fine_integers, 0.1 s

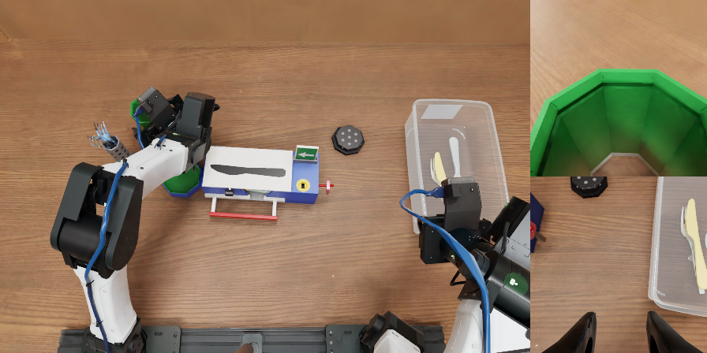R 208 -319 214, 56 4 -83, 8 -100 1, 32. L 492 242 87, 57 71 -41, 78 -63 -2, 91. Camera 53 -32 861, 35 1 -94, -1 -100 -1
20821,-31868,21375,-29820,-1180,-9224,3206,49249,24175,8724,-20802,-9752,-13311,9113

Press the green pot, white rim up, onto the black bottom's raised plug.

20825,-31864,21381,-29819,-1158,-9231,3234,49818,23885,8936,-20972,-9871,-13406,9126
